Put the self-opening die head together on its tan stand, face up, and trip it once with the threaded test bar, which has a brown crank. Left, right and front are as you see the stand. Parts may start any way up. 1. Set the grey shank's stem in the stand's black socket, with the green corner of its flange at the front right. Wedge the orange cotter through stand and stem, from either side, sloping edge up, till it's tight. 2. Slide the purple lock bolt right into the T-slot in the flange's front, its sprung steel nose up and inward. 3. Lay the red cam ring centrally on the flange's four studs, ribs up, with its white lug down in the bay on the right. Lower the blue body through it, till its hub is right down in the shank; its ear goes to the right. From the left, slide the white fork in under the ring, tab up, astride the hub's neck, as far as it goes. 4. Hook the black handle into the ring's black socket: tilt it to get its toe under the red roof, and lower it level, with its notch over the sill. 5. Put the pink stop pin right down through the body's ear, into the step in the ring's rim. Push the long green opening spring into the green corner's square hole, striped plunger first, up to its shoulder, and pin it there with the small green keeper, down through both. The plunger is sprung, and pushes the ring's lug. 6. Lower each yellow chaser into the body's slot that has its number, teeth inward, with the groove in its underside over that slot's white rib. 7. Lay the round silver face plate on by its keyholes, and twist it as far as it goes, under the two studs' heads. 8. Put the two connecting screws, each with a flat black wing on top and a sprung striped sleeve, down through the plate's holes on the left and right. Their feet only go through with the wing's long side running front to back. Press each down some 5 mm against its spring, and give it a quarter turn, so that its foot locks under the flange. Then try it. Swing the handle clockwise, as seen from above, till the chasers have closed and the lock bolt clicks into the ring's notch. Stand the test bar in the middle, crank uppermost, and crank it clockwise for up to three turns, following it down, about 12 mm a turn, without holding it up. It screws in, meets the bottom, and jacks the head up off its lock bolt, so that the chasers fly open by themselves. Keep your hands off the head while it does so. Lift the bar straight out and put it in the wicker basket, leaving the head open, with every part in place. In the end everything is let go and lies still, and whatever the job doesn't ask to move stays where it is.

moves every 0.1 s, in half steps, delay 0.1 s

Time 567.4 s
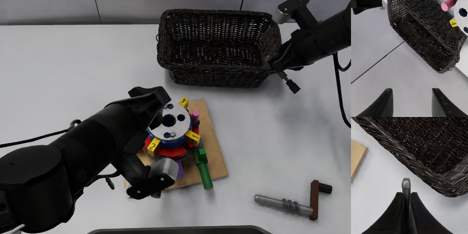C561 R549635359459586529577516561006 L495603318543551575428569493030

R435452500490522526494 L527512535500504506500
R428452497486526528494 L526518537
R442460496490520523494 L520516529
R436460493486522525494 L514510515
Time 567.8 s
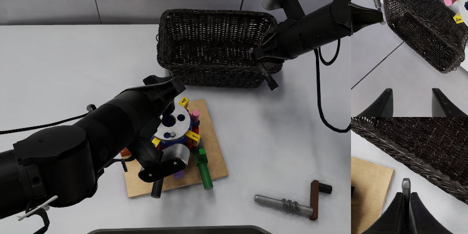C561 R538630358451582529582532547006 L498606323542553574426567494030

R429458492483522528494 L509500508
R443462494486518522494 L505498507
R436462491483520525494 L505498507
R429460487479522527494 L505498507
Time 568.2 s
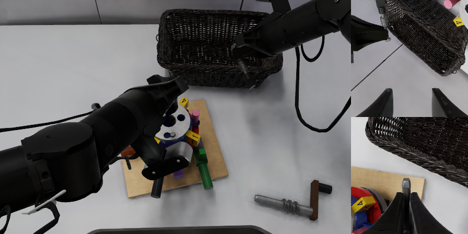C561 R530626357446579528583543536006 L499606323542553574426567494030

R444466490484518521494 L506498505
R437462486481518524494 L506498505
R431460484477520525494 L504498504
R444464487483516522494 L504498504
